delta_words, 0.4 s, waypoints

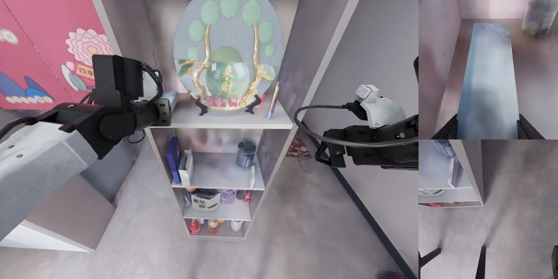R 282 244 207, 3 87 49, 100 1 -7, 98. L -149 224 384, 4 43 90, 100 0 -4, 39. Camera 630, -2 67 74, 100 3 0

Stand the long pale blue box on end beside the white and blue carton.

R left 14 down 7 away 3 tipnear 2 cw 2 tipleft 5 open 1 L right 1 up 2 near 21 tipaway 1 cw 3 tipleft 2 close 39
